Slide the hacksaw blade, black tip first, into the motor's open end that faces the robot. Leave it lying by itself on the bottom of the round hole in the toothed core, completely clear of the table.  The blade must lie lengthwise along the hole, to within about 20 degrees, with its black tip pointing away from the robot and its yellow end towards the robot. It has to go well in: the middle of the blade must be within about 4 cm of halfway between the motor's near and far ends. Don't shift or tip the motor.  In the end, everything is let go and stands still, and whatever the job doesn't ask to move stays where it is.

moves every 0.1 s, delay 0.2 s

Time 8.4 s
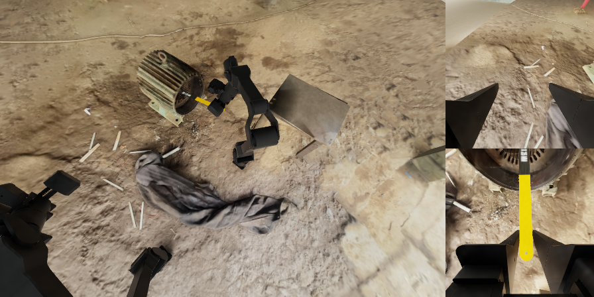C568 R489662369457589517555511583018 L373621263440564548564502577086

R471511506508505502490
R477509505507504501490
R484505504505503500490
R489504502503501500490
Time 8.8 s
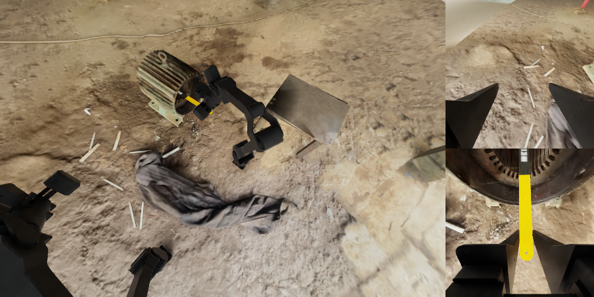C568 R479666370457586528560504580018 L373621263440564548564502577086

R495502501
R498500500
hold
hold
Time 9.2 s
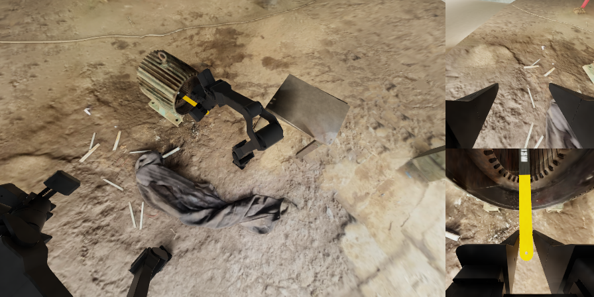C568 R476668371458585531561502579018 L373621263440564548564502577086

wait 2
R496500504501500501490
R492502506
R487503510502501502490
R483503512502501502490
R482504514502500502490
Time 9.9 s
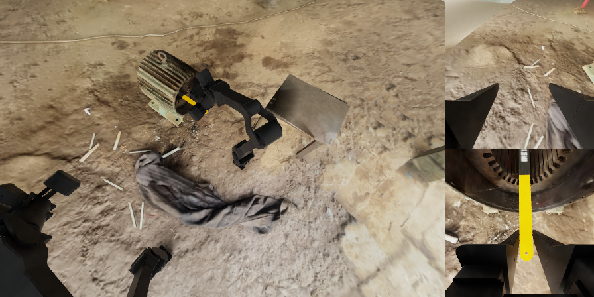C568 R474668373457585532561501579018 L373621263440564548564502577086

R482504514502500502490
R485504512
R487503511501500502490
R489501509
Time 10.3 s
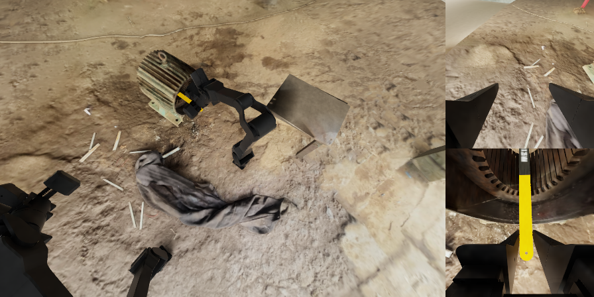C568 R467670378455583534561501579018 L373621263440564548564502577086

R491501507
R493500505
R495501503
R498500502
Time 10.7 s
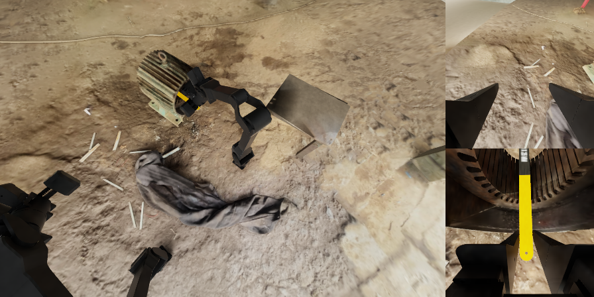C568 R463671381454582534561501579018 L373621263440564548564502577086

hold
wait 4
R500499500500500500526
R500499500500500500526
R500500500500501500524
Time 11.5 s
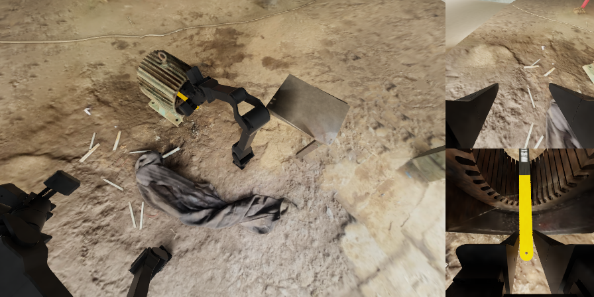C568 R462671381454582534561501579030 L373621263440564548564502577086

hold
hold
hold
hold
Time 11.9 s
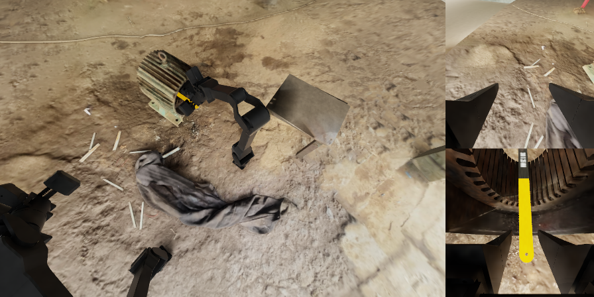C568 R462671381454582535562501579044 L373621263440564548564502577086

hold
R503500498
R506500495
R513497490
R519496485
R525492480
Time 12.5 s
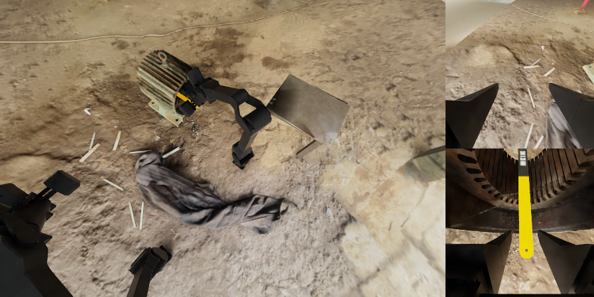C568 R465670379454582535562501579044 L373621263440564548564502577086

R528489478
R525486480
R521485483
R514486488
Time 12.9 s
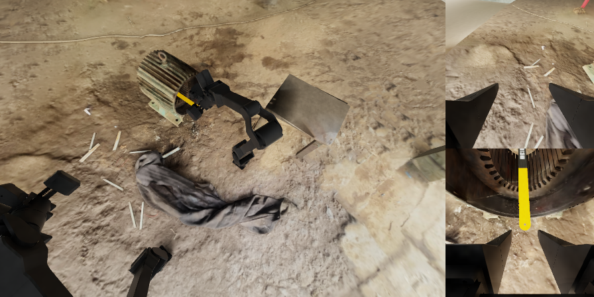C568 R476665371454582535562501579044 L373621263440564548564502577086

R509489492
R504494497
R501497500
hold
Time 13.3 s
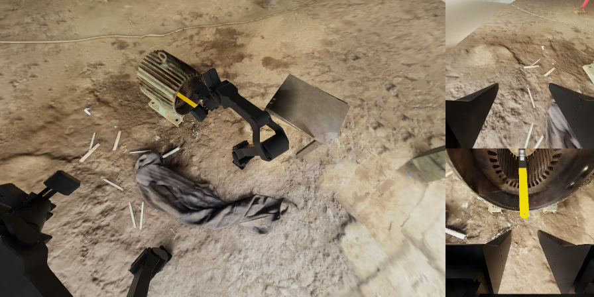C568 R479662368454582535562502579044 L373621263440564548564502577086

hold
hold
hold
hold
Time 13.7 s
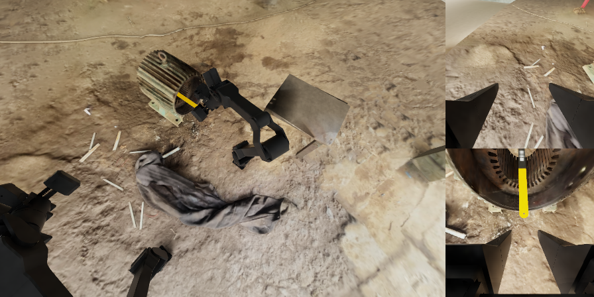C568 R479661368454582535562502578044 L373621263440564548564502577086

hold
hold
hold
hold
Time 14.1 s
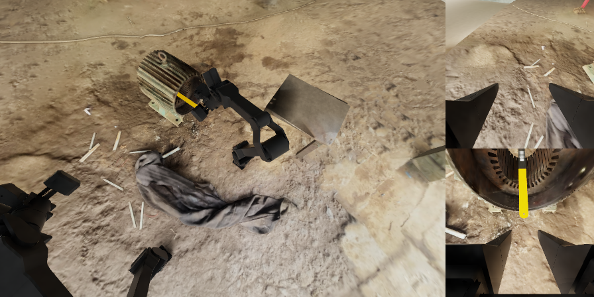C568 R479661368454582535562502579044 L373621263440564548564502577086

hold
hold
hold
hold
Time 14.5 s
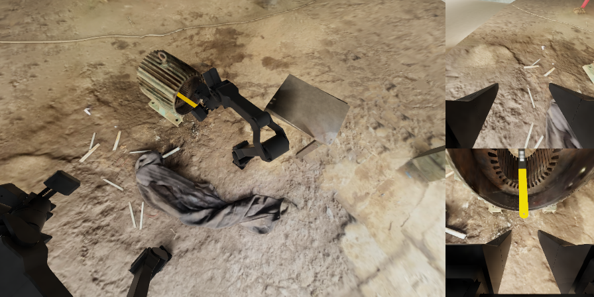C568 R479661368454582535562502579044 L373621263440564548564502577086

done
